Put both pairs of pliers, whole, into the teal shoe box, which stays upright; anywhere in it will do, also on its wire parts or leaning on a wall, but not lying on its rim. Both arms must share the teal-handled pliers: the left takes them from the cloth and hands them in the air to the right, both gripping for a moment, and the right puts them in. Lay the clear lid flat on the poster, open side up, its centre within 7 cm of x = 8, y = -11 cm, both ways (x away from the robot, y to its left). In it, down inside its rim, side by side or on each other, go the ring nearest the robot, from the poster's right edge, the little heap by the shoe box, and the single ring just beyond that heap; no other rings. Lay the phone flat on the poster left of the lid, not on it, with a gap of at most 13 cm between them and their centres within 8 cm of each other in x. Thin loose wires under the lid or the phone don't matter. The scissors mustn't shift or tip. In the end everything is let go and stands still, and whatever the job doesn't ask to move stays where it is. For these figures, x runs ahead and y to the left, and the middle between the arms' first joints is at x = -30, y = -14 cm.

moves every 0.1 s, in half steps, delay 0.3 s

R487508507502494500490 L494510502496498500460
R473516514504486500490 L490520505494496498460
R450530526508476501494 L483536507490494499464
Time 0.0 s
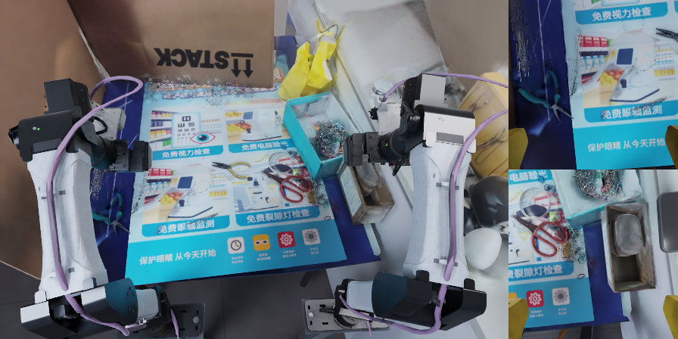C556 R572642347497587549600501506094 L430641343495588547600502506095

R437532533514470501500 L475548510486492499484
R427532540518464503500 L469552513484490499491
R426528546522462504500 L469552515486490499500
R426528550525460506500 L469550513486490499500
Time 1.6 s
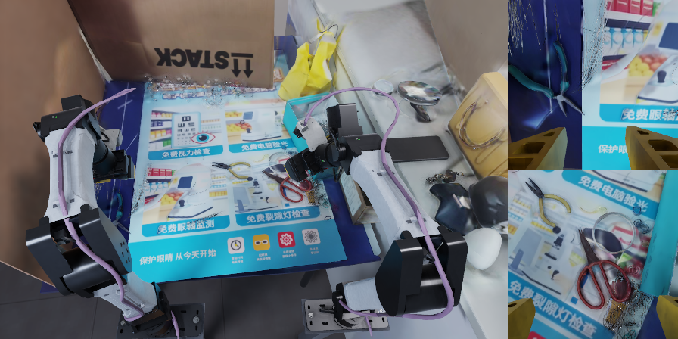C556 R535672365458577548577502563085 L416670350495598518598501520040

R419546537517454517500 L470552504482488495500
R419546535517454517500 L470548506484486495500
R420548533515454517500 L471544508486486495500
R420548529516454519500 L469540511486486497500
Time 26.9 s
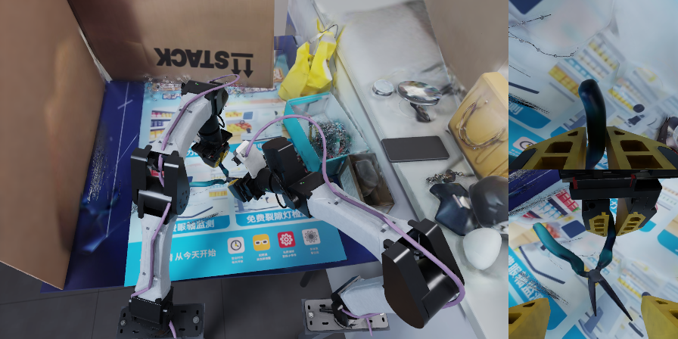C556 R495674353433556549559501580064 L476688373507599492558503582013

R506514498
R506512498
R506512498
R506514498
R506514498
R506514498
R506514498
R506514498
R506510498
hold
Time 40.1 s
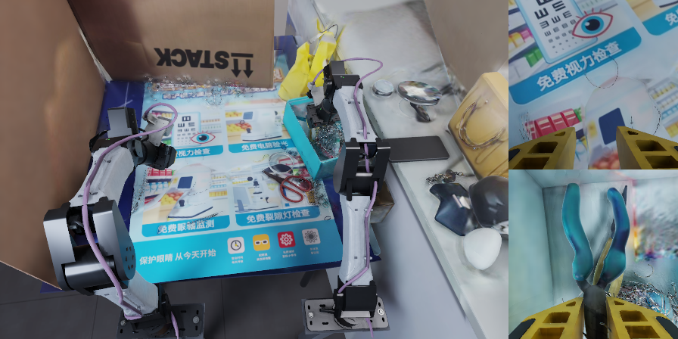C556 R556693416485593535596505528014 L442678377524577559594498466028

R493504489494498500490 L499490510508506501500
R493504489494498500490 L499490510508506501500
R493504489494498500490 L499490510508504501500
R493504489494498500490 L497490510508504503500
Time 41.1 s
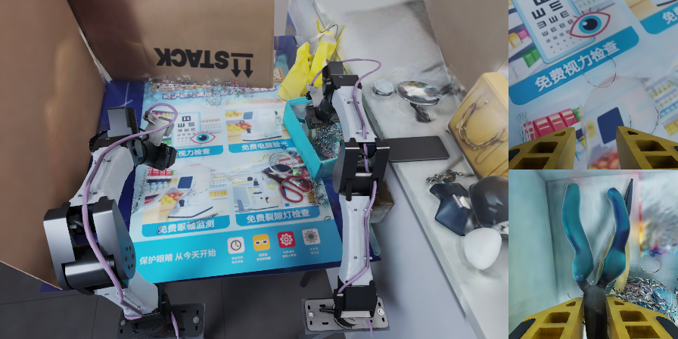C556 R555694415485593532596505529014 L442678377524577559594497465028

L497490510508504503500
L497490510508504501500
L497490510508504501500
L497490510508504503500
L497490510508504503500
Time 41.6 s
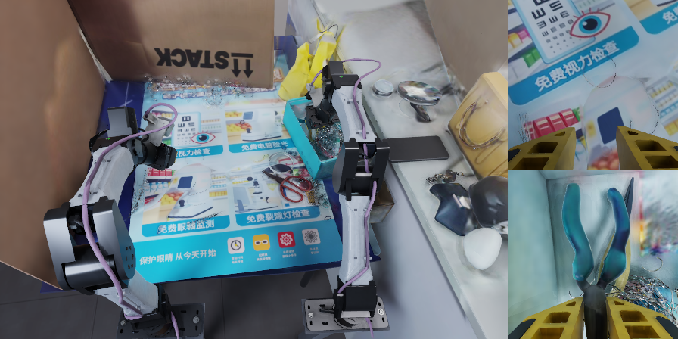C556 R555693415485593533596505529014 L442678377524577559594497465028

L497490510508504501500
L497490510508504501500
L499490510508504501500
R500498500500498500515 L497490510508504503500
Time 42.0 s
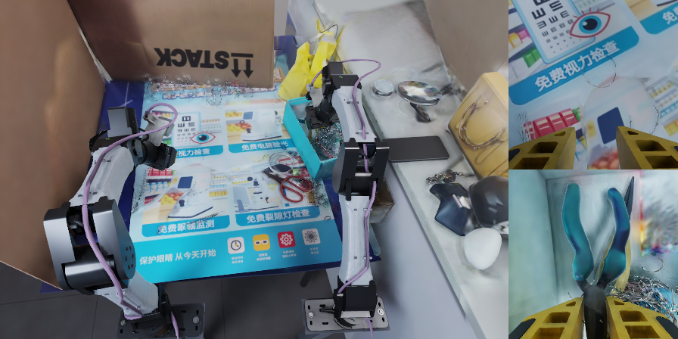C556 R555694415485594532596506529014 L442678377524577559594497465028

R500498500500498500515 L497490510508504503500
R500500500500498500513 L497490510508504501500
R500508494 L497490510508504501500
R501512492 L497490510508504501500
R501512492 L497490510508504503500
R503484488504498500500 L497490510508504503500
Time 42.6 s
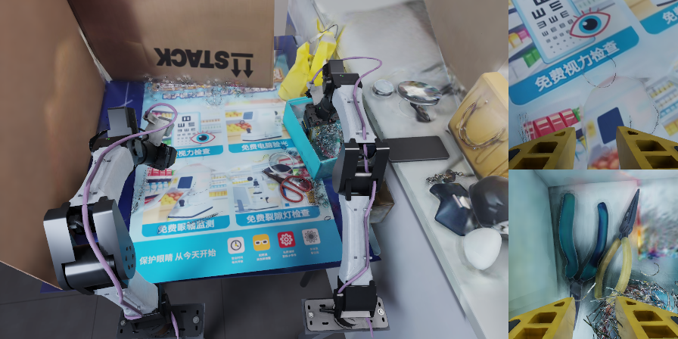C556 R555692416485593534596505529028 L442678377524577559594497465028

R505458482510498501500 L497490510508504501500
R508410473522496502500 L497490510508504501500
R510352475538494503500 L497490510508504501500
R497342468542498501500 L499490510508504501500
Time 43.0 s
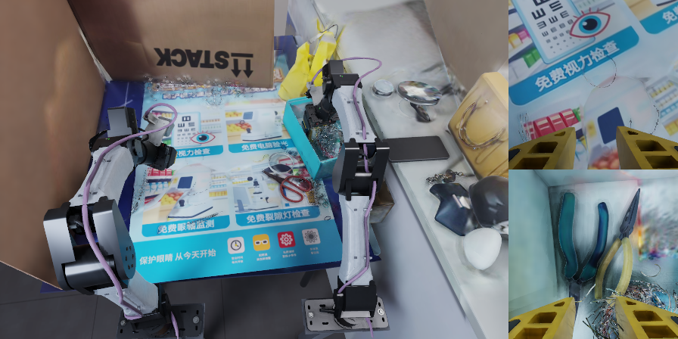C556 R555694414484593532596506529028 L442678377524577559594498465028

R482360457538502501500 L499490510508504501500
R470422446520510498500 L499490510506502502500
R455472443504516498500 L499490510506502502500
R447504444494522497500 L499490510506502502500
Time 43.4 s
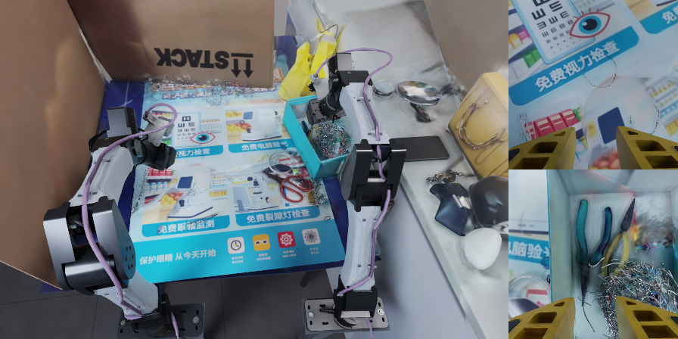C556 R554673408482586547595502531028 L442678377524577559593498464028

R451514442492526495500 L499490510506502502500
R455516445494532495500 L499490510506502502500
R458514451496534494500 L499492510506502502500
R457520467498534494500 L499494508506502502500
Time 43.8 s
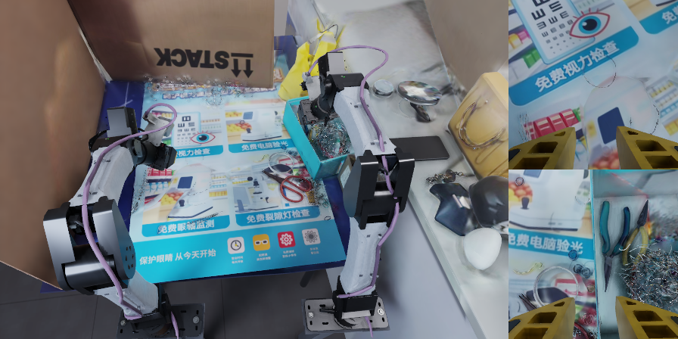C556 R543672399484587546596503528028 L442678377524577559593498464028

R458530477496534494500 L498496506
R461542485496534494500 L500496504
R461556489494534495500 L500498504
R461574493490532495500
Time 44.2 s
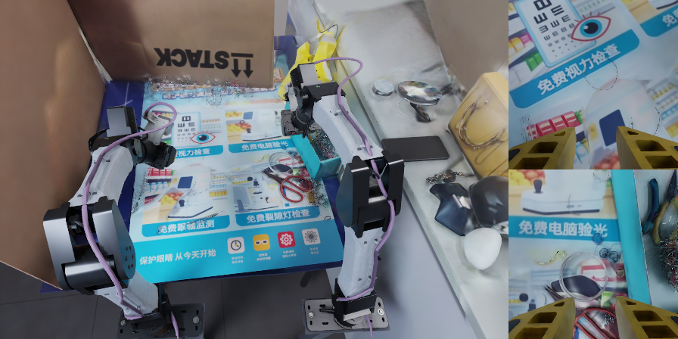C556 R531675393490589544598502518028 L442677378524576560593499464028

R459582493487532493500
R480560496491526493500
R488550499496526494500
R494536504498524494500
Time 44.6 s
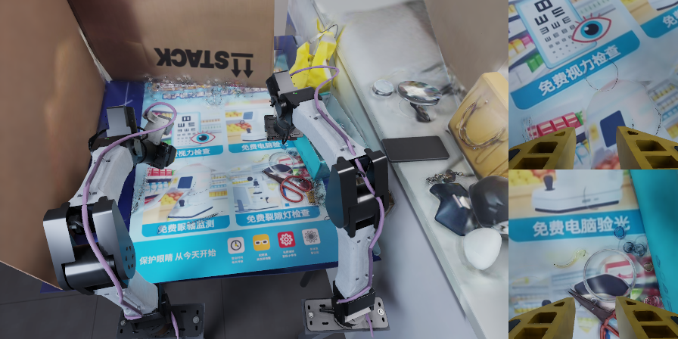C556 R521682391494591541600503507028 L442677378524576560593499464028

R495538506498524494500
R496534504498518494500
R504536498498516494500
R512532499500514494500
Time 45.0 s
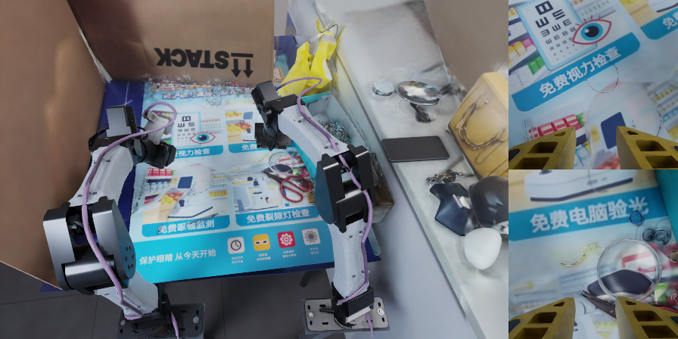C556 R517689391498592538600503499028 L442676379524575561593499464028

R516534501499514492500
R518540499497512492500 L500502496
R518546495495510490500
R517546493493510491500
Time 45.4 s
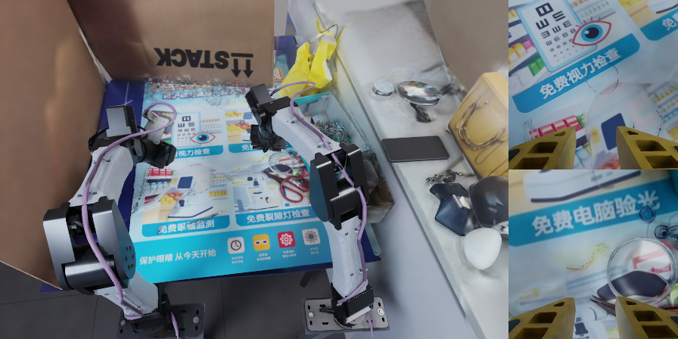C556 R515691391498592538600504494028 L442676379524575561593500463028

R515544493493510491500
R515542493495510490500
R515534493497508490500
R517526493497506490500
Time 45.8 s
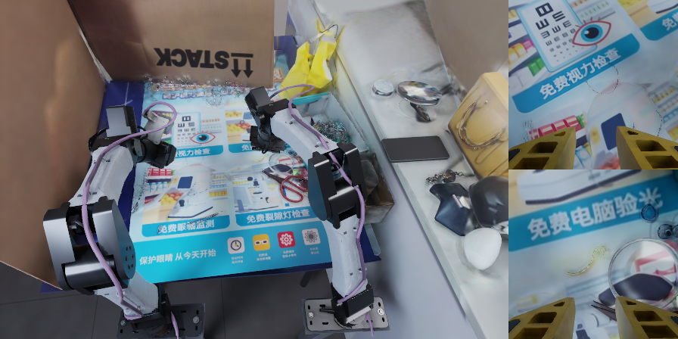C556 R515695392499593536600504492028 L442676379524575561593500463028

R519524492497506490500
R519524492497506490500
R519524492497506490500
R519524492497506490500
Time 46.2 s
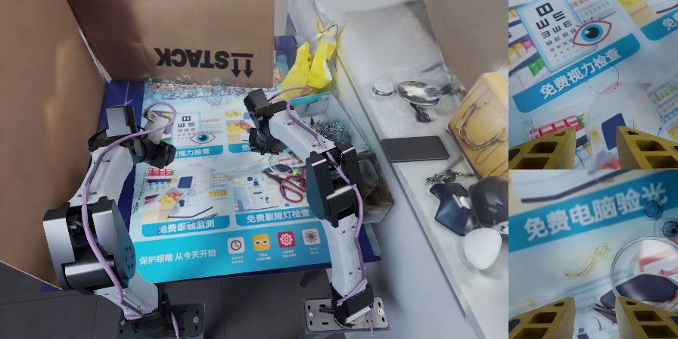C556 R514696392500593537599504490028 L442676379524575561593500464028

R521524490497506490500
R521524490497504490500
R521524490495504490500
R519520492497504490500
R519518492497504490500
R519518492497504490500
R519520492497504490500
R519518492497504490500
R519518492497504490500
R519518492497504490500
R519520492497504490500
R519520492497504490500
R517518493497504490500
R515518493497504492500
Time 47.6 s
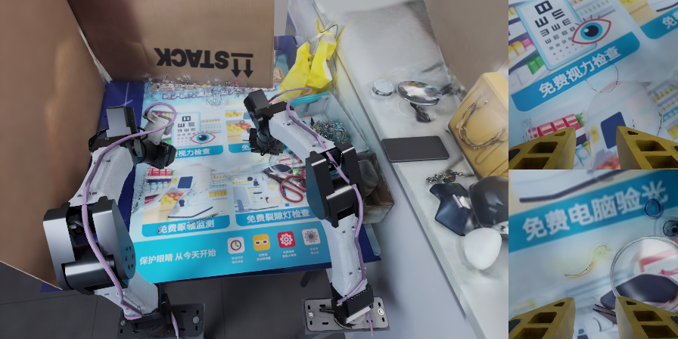C556 R514697392500593536599504490028 L442677378525575561593499464028

R515516493497504492500
R515518493497504492500
R513518493497504492500
R513518493496504494500
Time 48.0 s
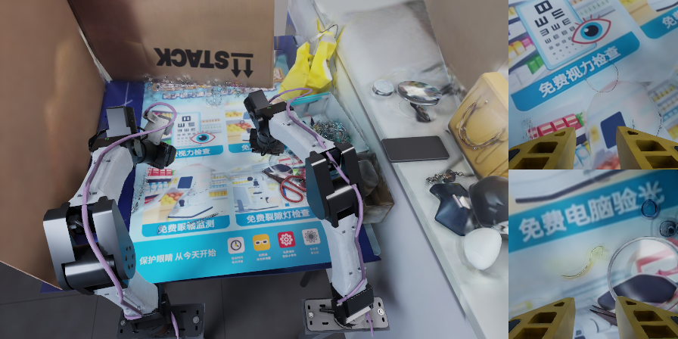C556 R515697392502593536599503489028 L442676378524575561593499464028

R513518493496504494500
R513518491496504494500
R513516493496504494500
R513516493498504494500
R513516493498502494500
R513516493496502494500
R513516493498502494500
R513514493498502494500
R513514493498502494500
R513514493498502494500
R513514493498502494500
R514528497498502494515
R516542501496504494515
R516556505495504492508
R518562505495504492500
R520560504497504492500
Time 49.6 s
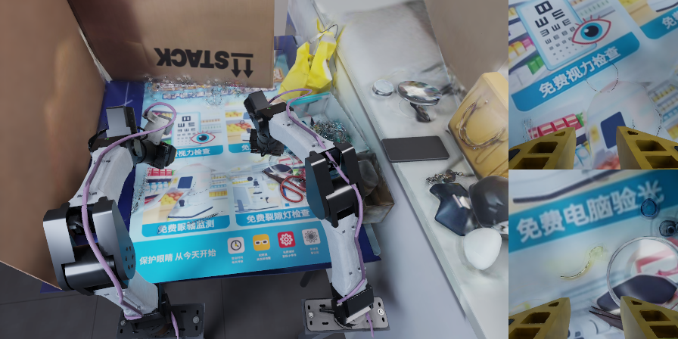C556 R515698392501593536599503489042 L442676378524575561593499464028

R520548504500504494500
R518538505
R518534505
R518534503500502494500
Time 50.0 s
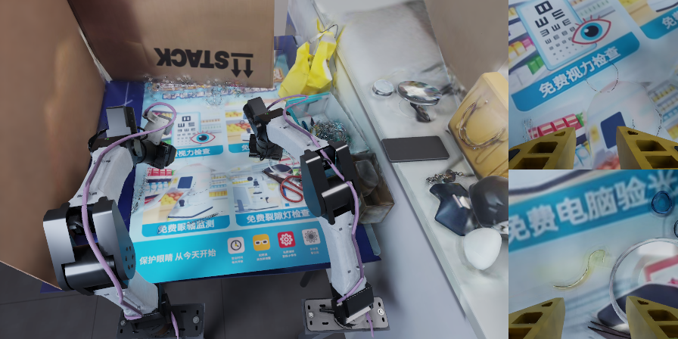C556 R515705392502594535599502489042 L442676378524575561593499464028

R518538501498502494500
R520538498498502494500
R520536496498502494500
R522528496498502494500
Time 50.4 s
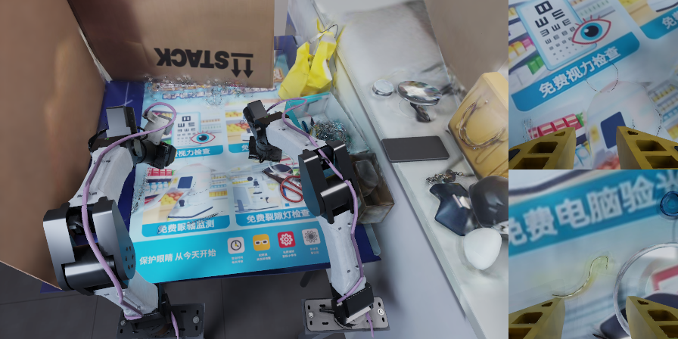C556 R514708393502593536599502489042 L442676378524575561593499464028

R520522498498502494500
R520520498498502494500
R522520496497502492500
R522518496497502492500
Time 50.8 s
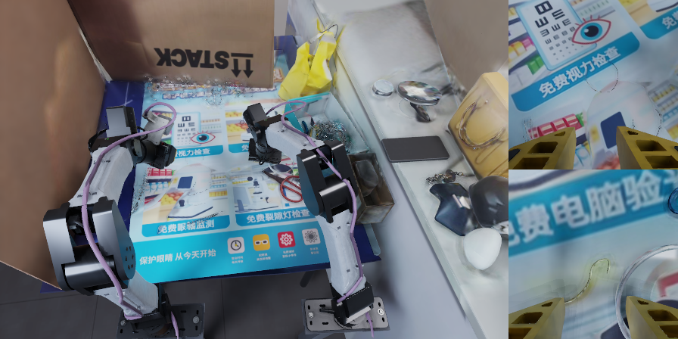C556 R514710393502593536599502489042 L442676378524575561593499464028

R522518496497502492500
R522518496497502492500
R522518496497502492500
R522518496497502492500
R522518496497502492500
R520516494496502494500
R516512497
R510504499
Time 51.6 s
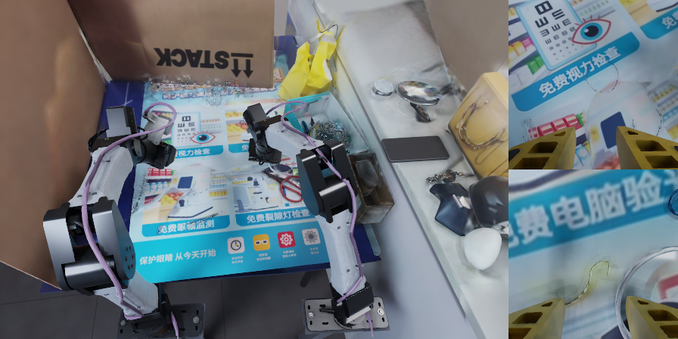C556 R515711393503593536599501489042 L442676378524575561593499464028

R506502498
R506502498
R506502498
R506502498
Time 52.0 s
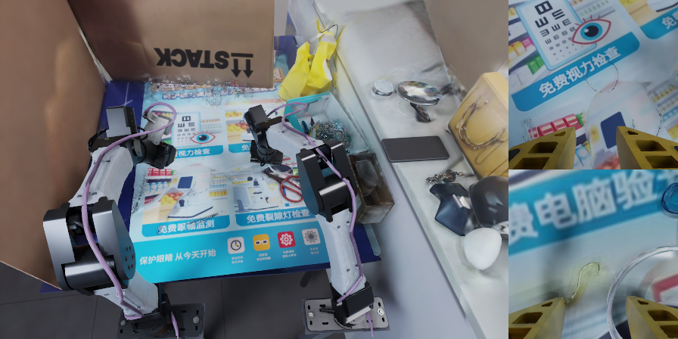C556 R516712393504594535599500488042 L442676378524575561593499464028

R506502498
R506502498
R504502498
R504502496
R502502496
R502502496
R500502496
R500502494500500498460
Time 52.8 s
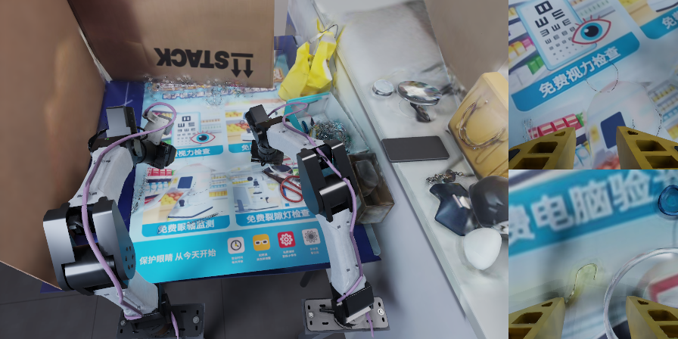C556 R517712393504594535599500488042 L442676378524575561593499464028

R499502492500500500460
R499502492498500500479
R495502490
R495502490
R495502490
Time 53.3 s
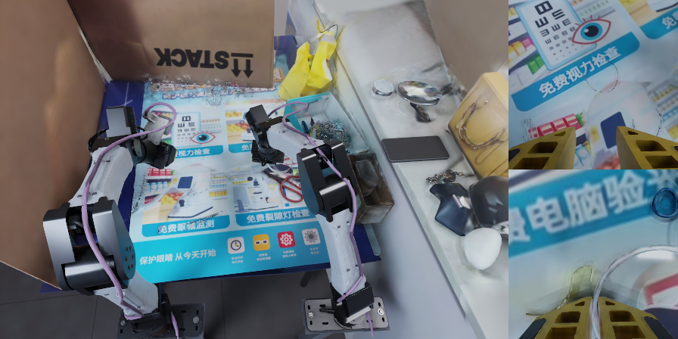C556 R517712394506593536599498488004 L442676378524575561593499464028

R495502490
R495502490
R491474493
R487448493
R478422498
R467398509
R471414510504500506498
R476450498
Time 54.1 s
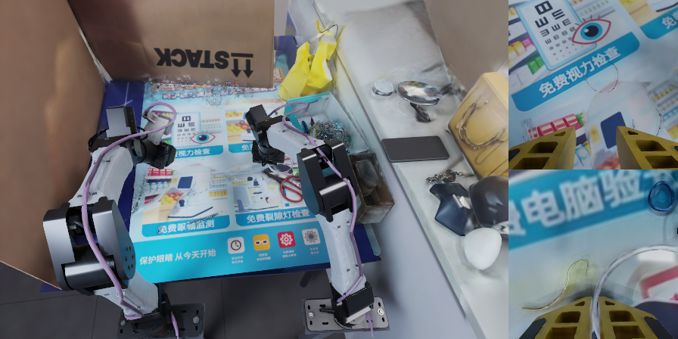C556 R518710392507594533599497488004 L442676378525575561593499463028

R487488485
R487490489
R486488495
R484488499
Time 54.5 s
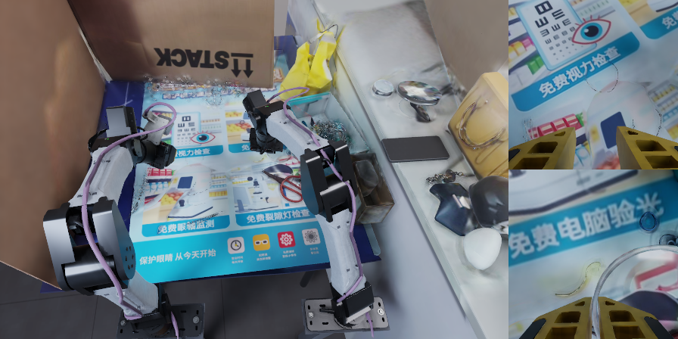C556 R516700394506594535599498488004 L442676378525575561593499463028

R484488499
R484486499
R484486501
R484486499
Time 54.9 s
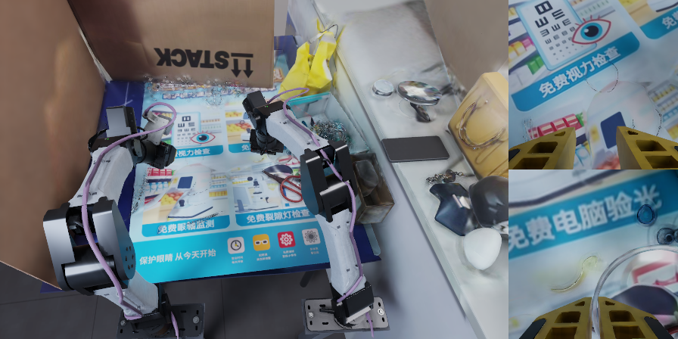C556 R516701394506594533599497489004 L442676378525575561593499463028

R484486501
R482486501
R482486501
R471488488502498504498
R460488477502494504498
R444490456502488504498
R433484445504484506498
R425468444509484507498
R422450452515484511498
R420446456517484513498
R424452454515484513498
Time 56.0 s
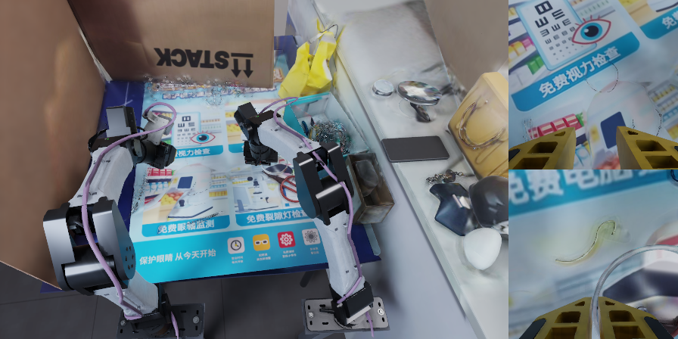C556 R510707383507596528600493497004 L442676378525575561593499463028

R426464454513484513498
R428472452511484511498
R434484459511488511498
R441490469511492513498
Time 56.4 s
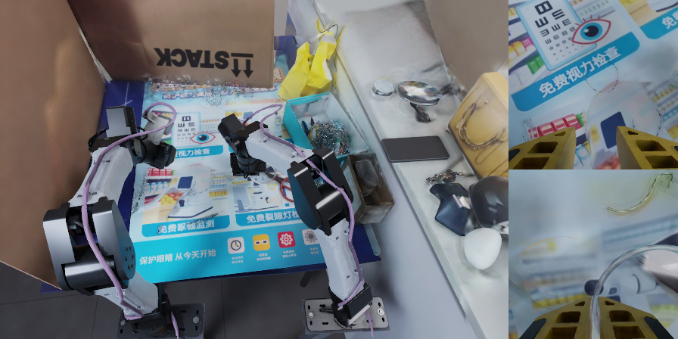C556 R500705374503595530600495508004 L442676378525575561593499463028

R450492480513498513498
R461480495513502513498
R464476503513502513498
R468476507513502513498
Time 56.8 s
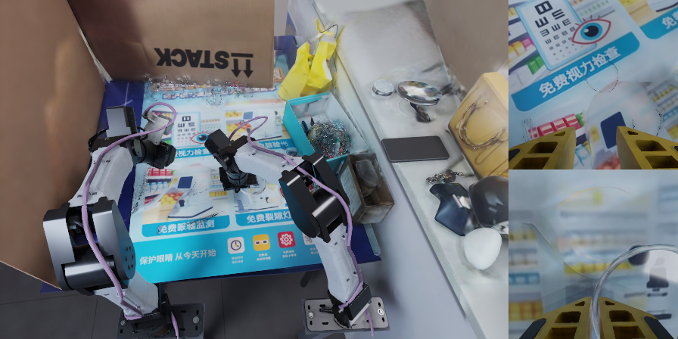C556 R494710366501596529599494515004 L442676378525575561593499463028

R472484502511502511498
R474486500511502509498
R474488498509502509498
R474494496507502509498
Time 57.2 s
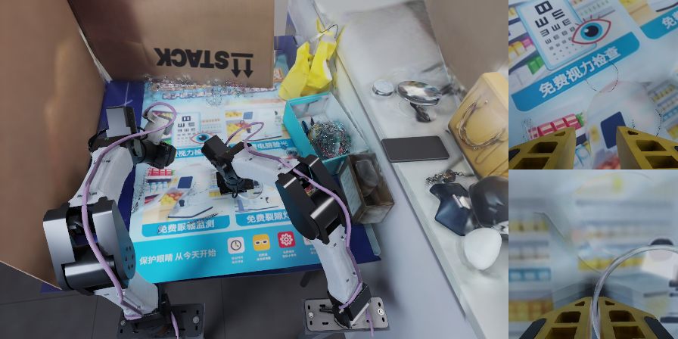C556 R492712365499595531599496515004 L442676378525575561593499463028

R471498492505502510498
R473502490503502510498
R475500490501500510498
R477500490501500508498
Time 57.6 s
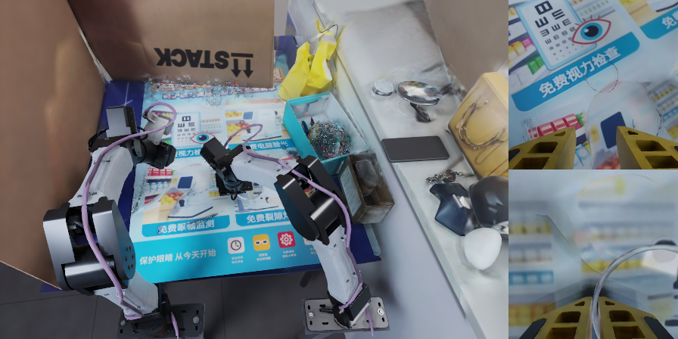C556 R491712366500594534599495514004 L442676378525575561593499463028

R477500490499500508498
R477500490499500508498
R477500490499498508498
R477500490499498508498
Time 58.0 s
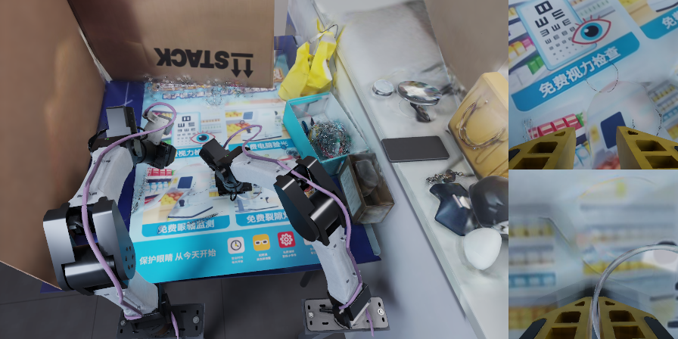C556 R491712366500593536599495513003 L442676378525575561593499463028

R477500490499498508498
R477500490499498508498
R477500490499498508498
R479500490499498508498
R485500489
R491500491
R493500491
R493500493
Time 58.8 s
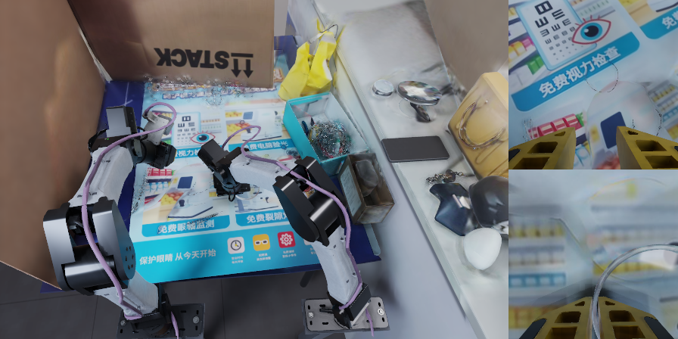C556 R489712366497593537599497514003 L442676378525575561593499463028

R493500491
R493500493
R493500493
R493500493
R493500493
R493500493
R495500492
R495500492
R498500494
R500500496
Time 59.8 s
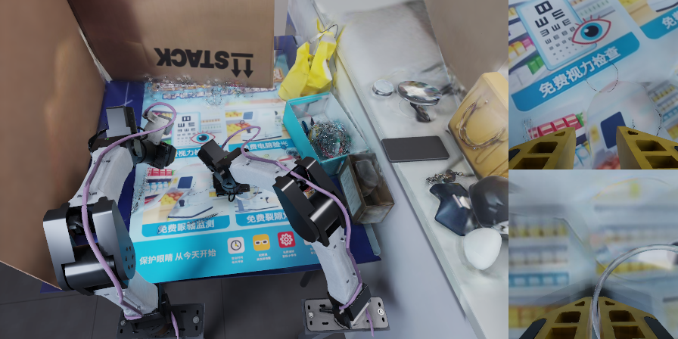C556 R488712365496593536599498514003 L442676378525575561593499463028

R500500496
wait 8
R500500498498502500522
R500500498498502500522
R504500500500500496516
R516500505501502492500
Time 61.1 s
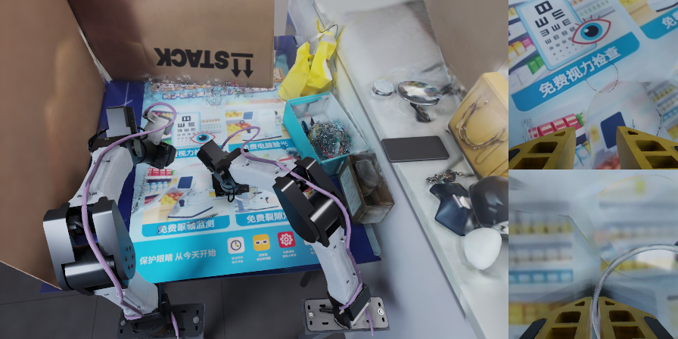C556 R487712365495593535599500514008 L442676378525575561593499463028

R519500507503502492500
R519500507503502492500
R519472507503500492500
R519446507501500490500
R532416501501494490500
R543390507505488492500
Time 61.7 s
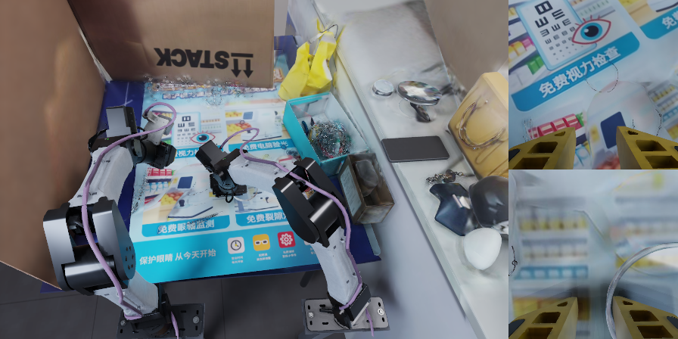C556 R486712364492593535599503514024 L442676378525575561593499463028

R555392512510474495500
R563406515512462495500
R579438512509454493500
R593468504507448487500
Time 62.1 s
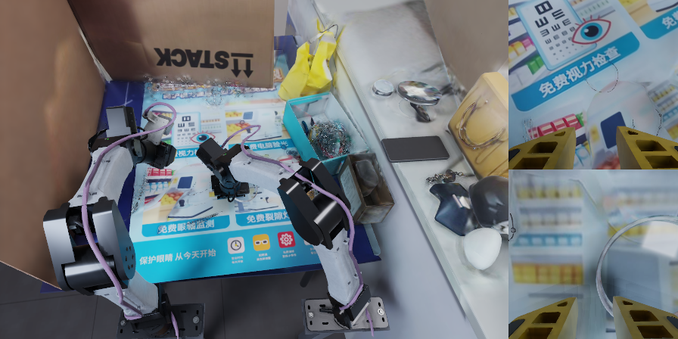C556 R488704358491596527598503519024 L442676378525575561593499463028

R592476500505444488500
R587472503507442489500
R583466505509440491500
R583466503511438491500
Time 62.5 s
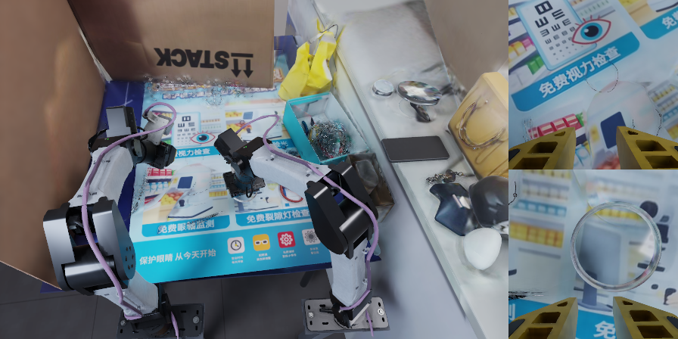C556 R500700355486597521592505539024 L442676378525575561593499463028

R584468499511438491500
R586472497509438489500
R586472495509438489500
R586474495509438487500
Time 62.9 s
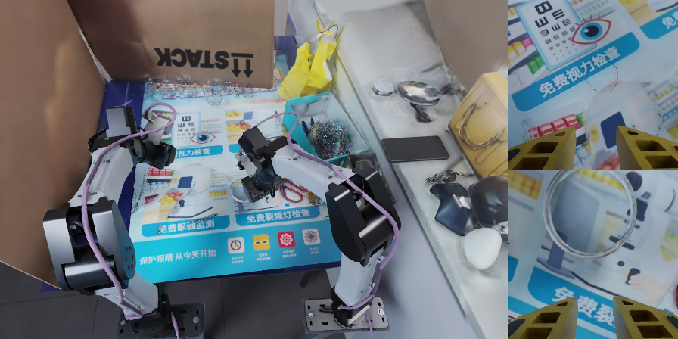C556 R511698352481597514579506561024 L442676378525575561593499463028

R590476491509436487500
R589478489509436485500
R591480488507436485500
R591480486507436483500
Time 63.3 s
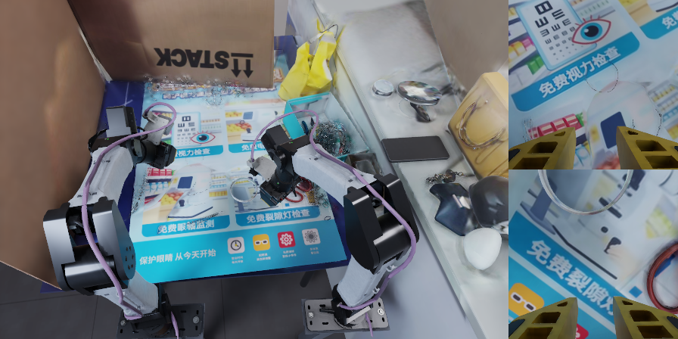C556 R522696349479597508561507579024 L442676378525575561593499463028

R591484486507438483500
R591486485507438483500
R587490489507440485500
R584492491507442485500
